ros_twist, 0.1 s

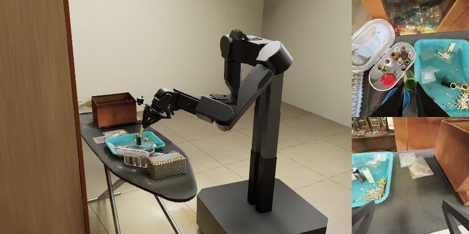R 449 -239 107, 93 -2 -36, -3 -100 -2, 99. L 596 63 171, 60 -1 -80, 5 -100 6, 16. Camera 1033 1686 823, -32 -88 -34, -94 34 0

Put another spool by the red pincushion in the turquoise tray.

right_twist: {linear: {x: 0.000, y: 0.000, z: 0.000}, angular: {x: 0.00, y: 0.00, z: 0.00}}
right_gripper: {position: 0.099}
left_twist: {linear: {x: -0.030, y: -0.123, z: -0.011}, angular: {x: 0.06, y: -0.04, z: -0.39}}
left_gripper: {position: 0.011}
